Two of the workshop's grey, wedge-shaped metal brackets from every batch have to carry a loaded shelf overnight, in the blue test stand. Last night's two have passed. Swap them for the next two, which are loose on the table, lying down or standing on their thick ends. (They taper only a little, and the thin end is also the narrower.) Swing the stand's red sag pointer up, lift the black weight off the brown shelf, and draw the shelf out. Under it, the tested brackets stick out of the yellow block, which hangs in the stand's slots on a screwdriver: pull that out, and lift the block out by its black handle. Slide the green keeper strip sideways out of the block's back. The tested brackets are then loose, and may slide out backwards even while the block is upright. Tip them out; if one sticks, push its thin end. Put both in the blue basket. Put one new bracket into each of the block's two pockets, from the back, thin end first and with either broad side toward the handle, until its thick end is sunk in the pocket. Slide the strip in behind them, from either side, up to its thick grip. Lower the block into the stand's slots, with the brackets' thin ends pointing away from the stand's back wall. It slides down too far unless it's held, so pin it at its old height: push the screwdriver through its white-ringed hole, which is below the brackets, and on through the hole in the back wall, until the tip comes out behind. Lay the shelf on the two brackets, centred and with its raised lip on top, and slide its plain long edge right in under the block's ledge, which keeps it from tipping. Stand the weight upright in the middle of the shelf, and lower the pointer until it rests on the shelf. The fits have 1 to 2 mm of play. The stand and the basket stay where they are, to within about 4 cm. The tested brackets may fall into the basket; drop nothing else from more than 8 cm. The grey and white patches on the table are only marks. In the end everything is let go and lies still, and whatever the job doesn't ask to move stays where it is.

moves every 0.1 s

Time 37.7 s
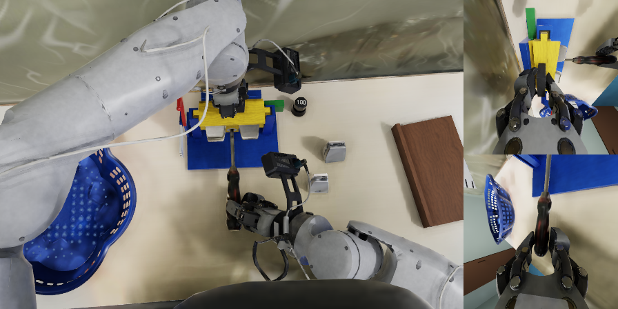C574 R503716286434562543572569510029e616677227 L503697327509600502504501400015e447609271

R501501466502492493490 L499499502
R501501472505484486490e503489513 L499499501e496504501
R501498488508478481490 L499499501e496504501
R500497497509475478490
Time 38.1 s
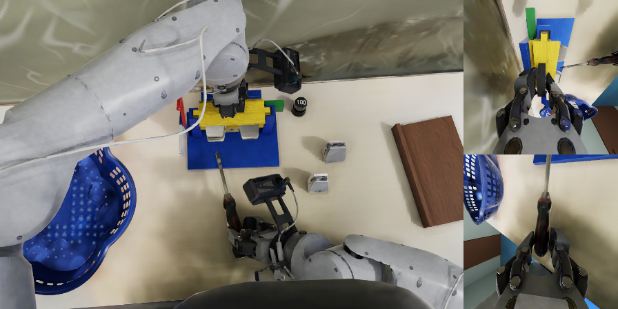C574 R504718273440574530580551533029e617671233 L503697327509600502504501400015e446610272

R499495505511474477490
R498495506511473477490
R498495505511473476490
R499495505511473476490
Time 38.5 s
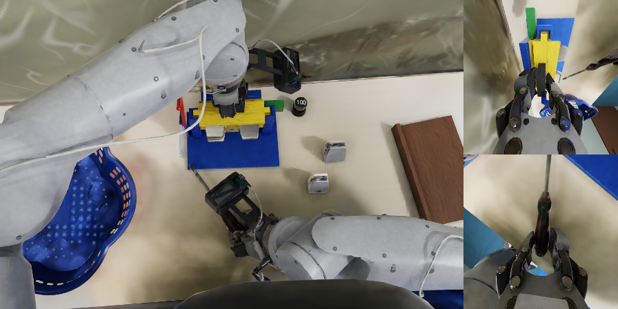C574 R505718274459589521572518567029e609659252 L503697327509600502504501400015e446610272

R497505504509478481490e471479529
R498515504508483486490e475492518
R498519499503491493490
R499516499501497497490
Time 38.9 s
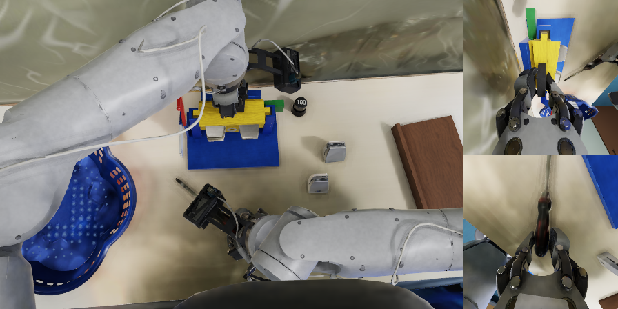C574 R504723275470593522559500581029e601654260 L503697327509600502504501400015e446610272

R499508500
R499503498
R500500500 L500500500
R500500500
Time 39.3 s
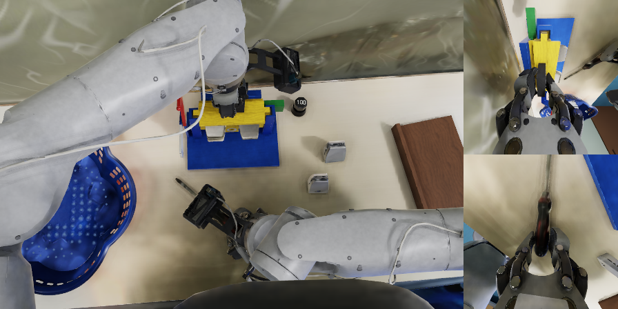C574 R504723275471593522559500581029e600654260 L503697327509600502504502400015e446610272

hold
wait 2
R500500500500500500527
R500500500500500500527
R500489500500500500523
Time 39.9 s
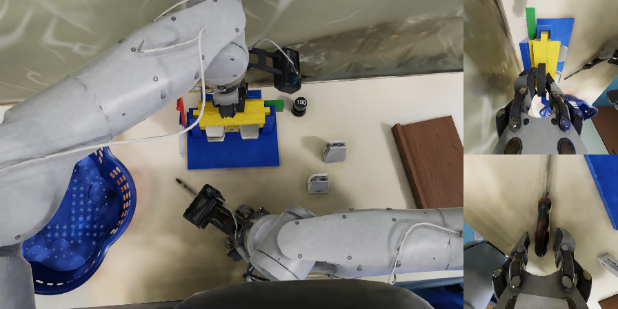C574 R504723275471593521559500581051e601653260 L503697327509600502504502400015e446610272

R500478500500500500506
R507461505496502506500 L500493500
R515450508491503511500 L500486500
R529453517486507518500 L500472500
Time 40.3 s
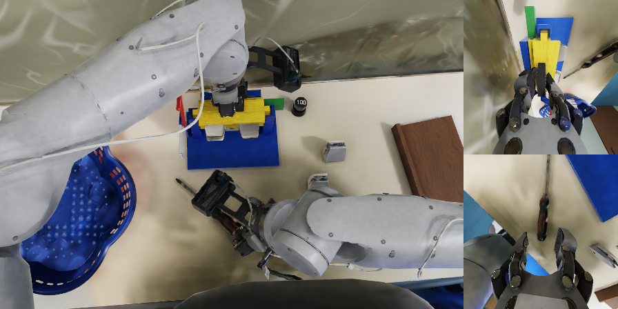C574 R507707275460591511559516579054e609650255 L502694327509600501504501400015e445609271

R537460521481509523500e553506451 L501462501
R544467524479511523495e546507450 L503453501e496485495
R544468524478511523495 L504448501e497484494
R544468523478510523500 L508453491504507496490
